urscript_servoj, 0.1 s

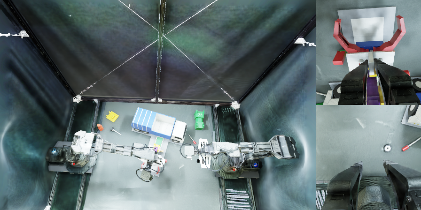R joints 0 -32 39 0 71 2, -6 -241 191, 0 17 -98, 100 0 0, 32. L joints -4 22 -3 3 70 100, -13 11 99, 5 -2 -100, 27 96 0, 8. Camera -218 11 1257, 44 -2 -90, 3 -100 3
servoj([0.0059, -0.5540, 0.6865, 0.0004, 1.2452, 0.0301]) # right
rq_move(125) # right
servoj([-0.0721, 0.3912, -0.0514, 0.0559, 1.2171, 1.7417]) # left
rq_move(224) # left

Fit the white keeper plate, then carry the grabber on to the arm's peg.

rq_move(127) # right
servoj([-0.0477, 0.3961, -0.0597, 0.0599, 1.2162, 1.7609]) # left
rq_move(255) # left
